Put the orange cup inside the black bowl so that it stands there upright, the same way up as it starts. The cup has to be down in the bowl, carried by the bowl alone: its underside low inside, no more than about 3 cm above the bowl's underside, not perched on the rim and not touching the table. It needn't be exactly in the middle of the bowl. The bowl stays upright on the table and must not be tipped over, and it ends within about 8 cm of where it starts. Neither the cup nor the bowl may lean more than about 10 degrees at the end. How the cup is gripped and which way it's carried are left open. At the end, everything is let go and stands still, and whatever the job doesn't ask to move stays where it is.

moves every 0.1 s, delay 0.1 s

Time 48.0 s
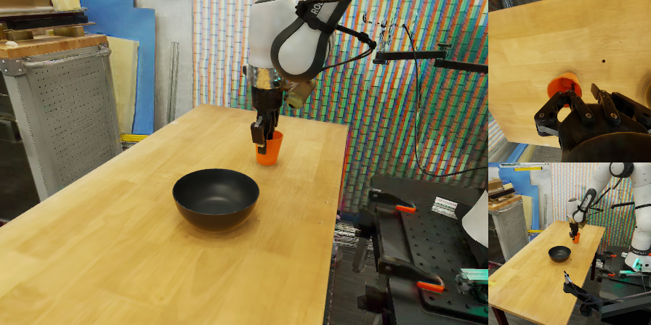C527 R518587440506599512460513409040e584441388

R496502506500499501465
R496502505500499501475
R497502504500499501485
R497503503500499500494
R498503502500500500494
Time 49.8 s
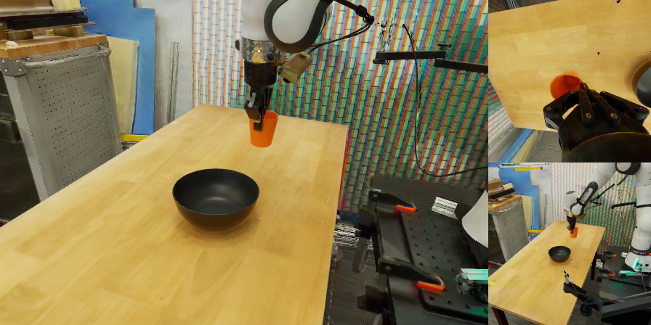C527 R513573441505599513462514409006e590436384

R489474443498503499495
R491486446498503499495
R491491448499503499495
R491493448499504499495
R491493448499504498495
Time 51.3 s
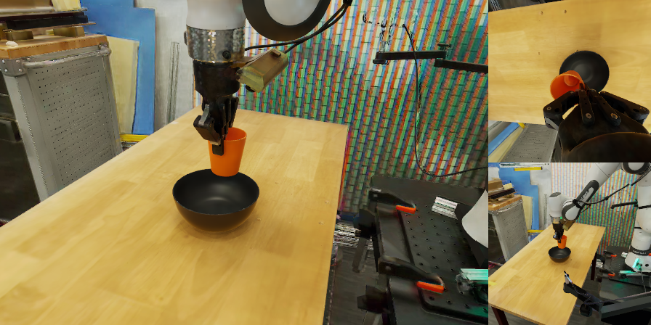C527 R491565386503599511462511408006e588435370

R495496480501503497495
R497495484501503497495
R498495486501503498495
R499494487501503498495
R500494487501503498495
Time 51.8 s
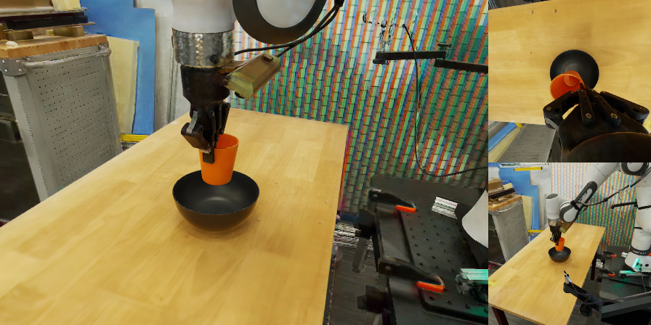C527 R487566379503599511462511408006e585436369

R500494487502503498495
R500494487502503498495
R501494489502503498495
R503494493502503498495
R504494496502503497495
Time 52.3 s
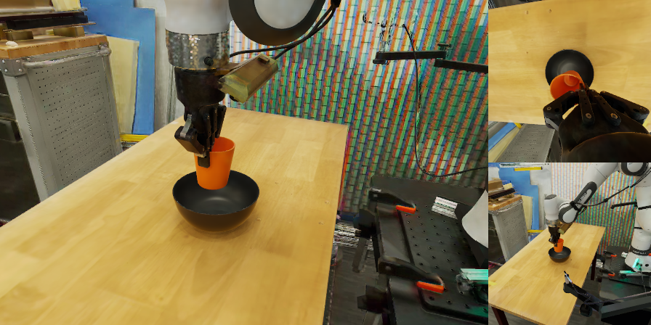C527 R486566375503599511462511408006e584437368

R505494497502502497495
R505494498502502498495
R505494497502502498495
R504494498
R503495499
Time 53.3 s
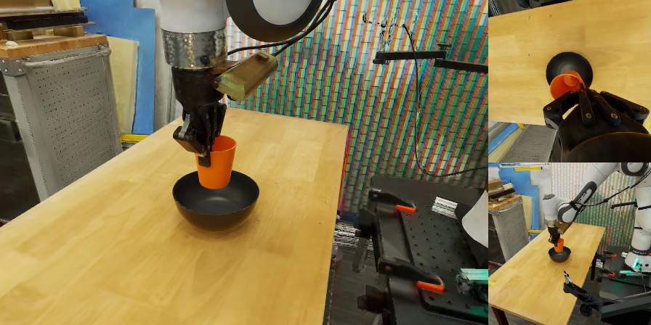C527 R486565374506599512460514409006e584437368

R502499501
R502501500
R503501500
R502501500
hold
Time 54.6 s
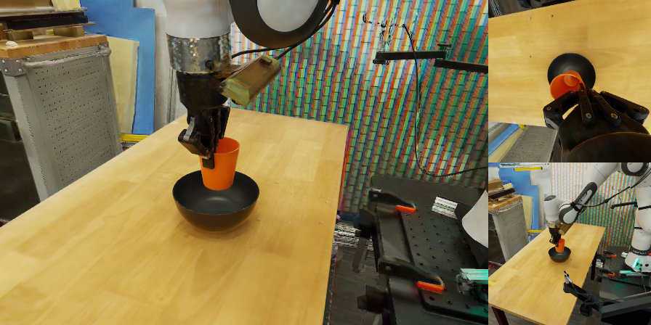C527 R488568376506599513461514409006e584437368

R492547506
R491540504
R491535502
R491527502
R490522502
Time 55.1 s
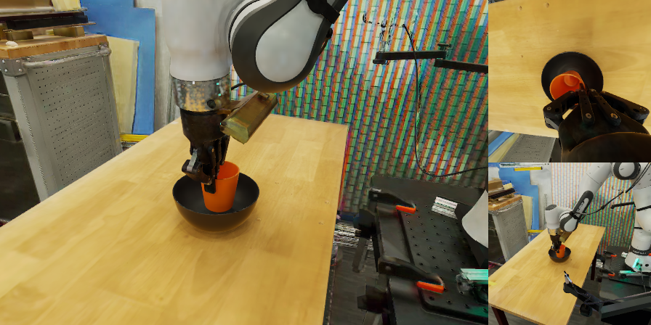C527 R488581378507599513461514409006e577442369

R490515502499501501531
R490511502500501501531
R489508502500501501528
R489507501500501502518
R490507501500501502509
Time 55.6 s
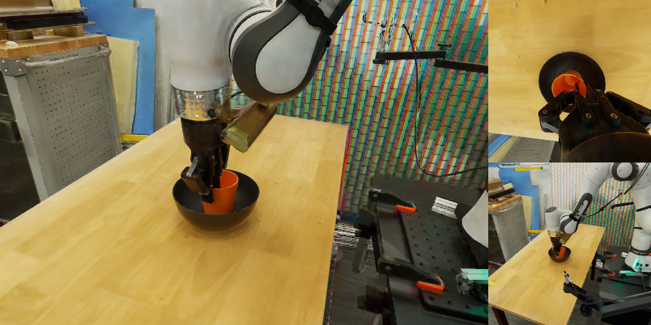C527 R488584378507599512461514409032e575443370

R490507501
R492507502
R493506501
R496504501
R498502500
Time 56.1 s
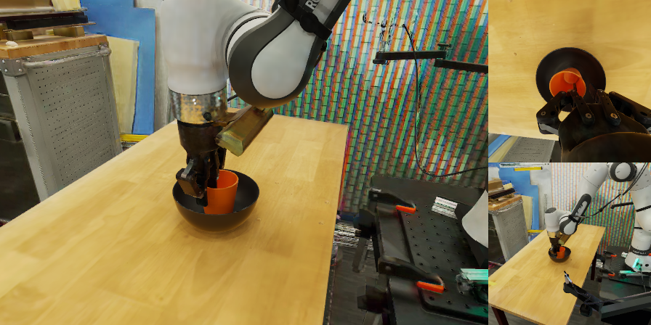C527 R486586378505599512460513409036e573444370

hold
R501498500
R501488499
R500479497
R500463495500500499540
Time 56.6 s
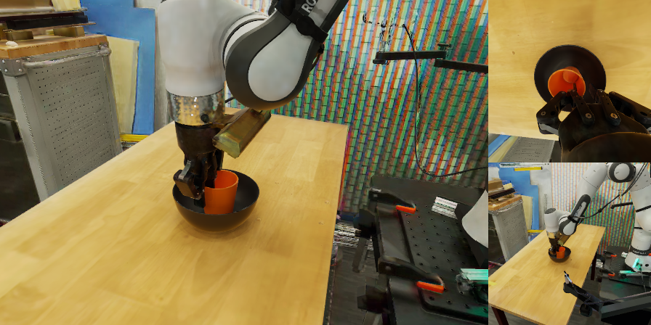C527 R485586378505599512460513409036e572445370

R502450493500500499540
R505439490499500498540
R507435488499500498539
R509440487498500498529
R510447487497499497520
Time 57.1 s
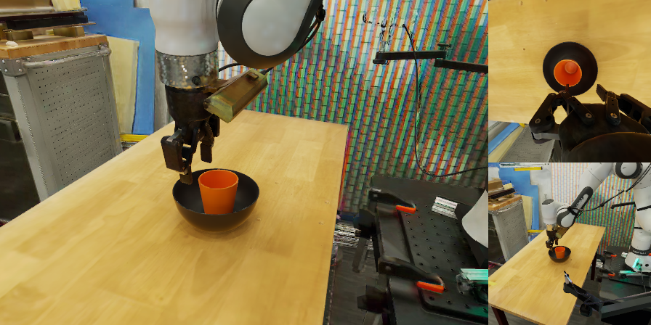C527 R482569378503599514459514410073e579440369

R511465489497499497510
R511480491497498497500
R511492492497498497500
R510497492496498497500
R510498492496499497500
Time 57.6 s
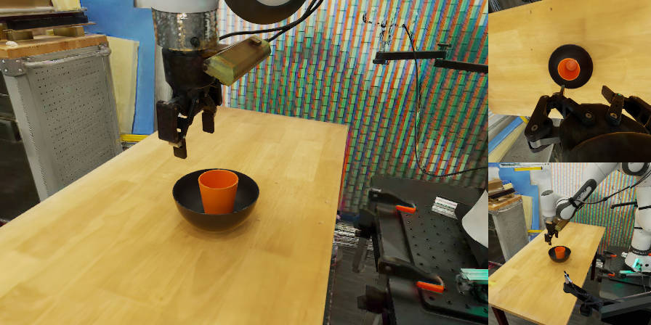C527 R482559377503599515459515410087e585436368

R510498492496499497500
R509497494497499497500
R506496496
R504496499
R502497500
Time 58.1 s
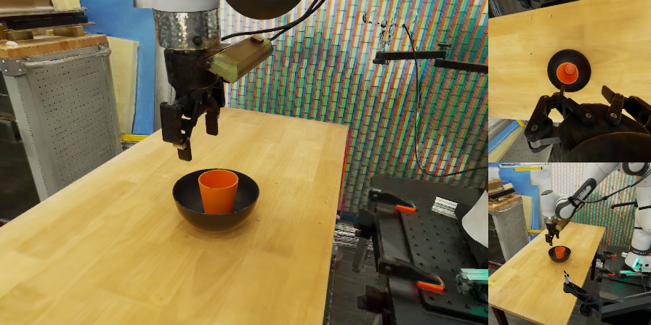C527 R484559375506599512460513409087e585436367

R501499501
hold
R501501501
R501501501
hold
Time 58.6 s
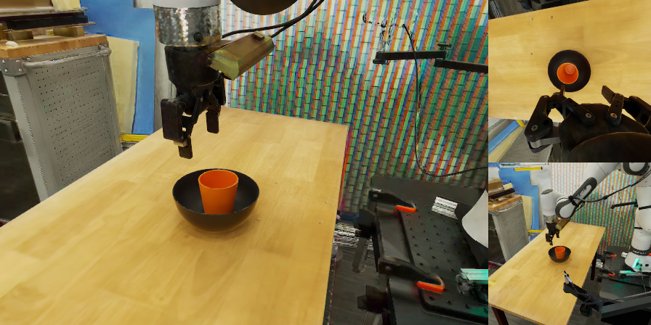C527 R484558375506599512460513409087e586436367

hold
hold
hold
hold
hold
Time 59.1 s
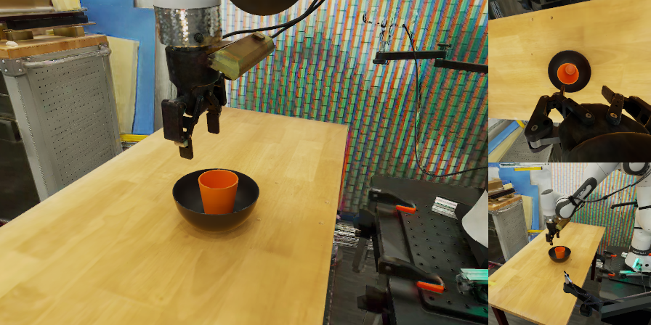C527 R485558375506599512460513409087e586436368

hold
hold
hold
hold
hold
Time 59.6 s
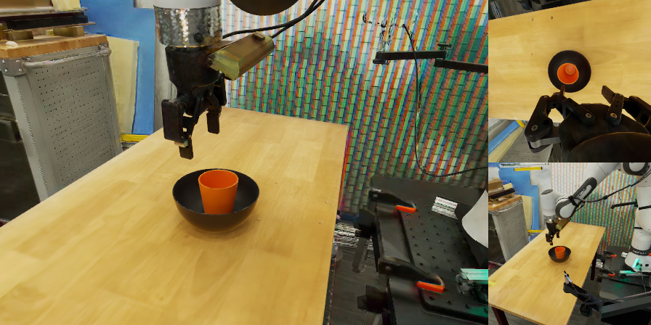C527 R485558375506599512460513409087e586436368

hold
hold
hold
hold
hold
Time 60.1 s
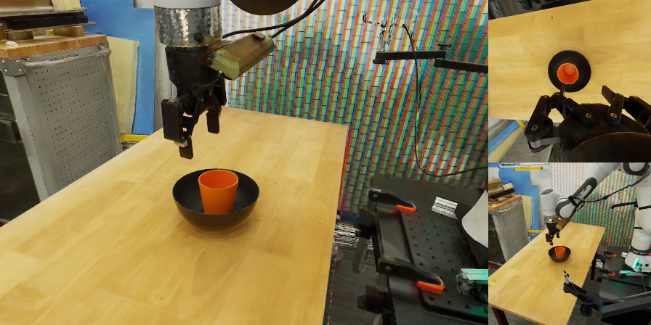C527 R484558375506599512460513409087e586436368

done
